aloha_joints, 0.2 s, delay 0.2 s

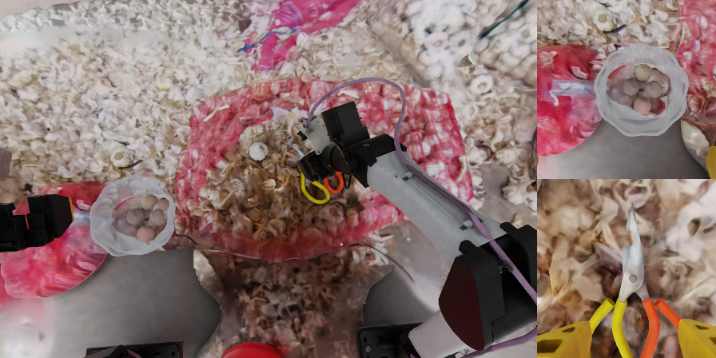R joints 18 110 80 -34 -6 -12, 426 -140 132, 38 24 -90, 53 -85 0, 51. L joints 13 76 98 -83 6 12, 275 348 363, 50 0 -87, 0 -100 0, 94. Camera 143 -4 789, 34 -2 -94, -7 -100 0
[0.233, 1.330, 1.712, -1.443, 0.113, 0.211, 1.00, 0.315, 1.918, 1.392, -0.595, -0.108, -0.216, 0.54]

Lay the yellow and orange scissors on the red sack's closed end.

[0.233, 1.330, 1.712, -1.443, 0.113, 0.211, 1.00, 0.327, 2.037, 1.401, -0.486, -0.101, -0.204, 0.52]
